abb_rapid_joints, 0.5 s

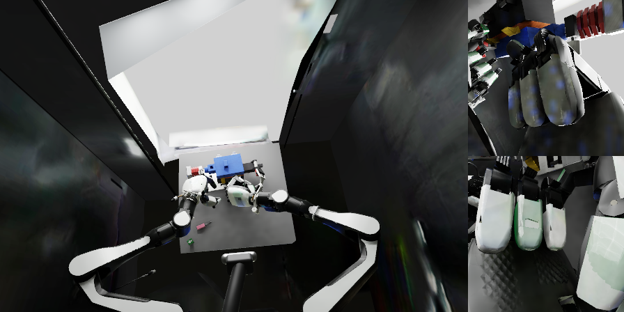R joints -23 -66 59 -90 17 -48, 462 -10 94, 28 -1 -96, 5 -100 3, 16, tips 47 88 68, 52 49 74, 23 78 2, 36 76 -13, 48 75 -28. L joints 18 -52 35 86 48 -69, 411 88 145, 19 -86 -47, 96 25 -7, 40, tips 29 -109 66, 35 -47 72, 9 -85 -1, 27 -83 -16, 40 -82 -29. Camera 74 8 1189, 43 0 -90, -4 -100 -2
T_ROB_R: MoveAbsJ [-23.5,-65.9,58.7,-90.4,17.5,-48.1], vmax, fine, tool0;
T_ROB_R: g_MoveTo 16.0;
T_ROB_R: Set_thumb [47.3,88.4,67.7];
T_ROB_R: Set_index [52.4,49.3,74.4];
T_ROB_R: Set_middle [22.7,77.7,1.7];
T_ROB_R: Set_ring [36.1,75.7,-13.4];
T_ROB_R: Set_little [48.4,74.8,-28.5];
T_ROB_L: MoveAbsJ [18.4,-52.0,34.6,85.7,47.7,-69.1], vmax, fine, tool0;
T_ROB_L: g_MoveTo 40.5;
T_ROB_L: Set_thumb [29.5,-109.0,66.1];
T_ROB_L: Set_index [34.7,-46.6,72.0];
T_ROB_L: Set_middle [9.4,-85.1,-1.2];
T_ROB_L: Set_ring [26.6,-82.7,-16.3];
T_ROB_L: Set_little [39.6,-81.6,-28.6];

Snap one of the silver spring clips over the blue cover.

T_ROB_R: MoveAbsJ [-17.6,-67.9,64.6,-110.7,26.6,-20.6], vmax, fine, tool0;
T_ROB_R: g_MoveTo 0.0;
T_ROB_R: Set_thumb [47.4,89.2,67.9];
T_ROB_R: Set_index [52.4,48.7,74.6];
T_ROB_R: Set_little [48.4,74.8,-28.4];
T_ROB_L: g_MoveTo 46.2;
T_ROB_L: Set_thumb [29.5,-108.7,66.1];
T_ROB_L: Set_index [34.7,-46.7,72.0];
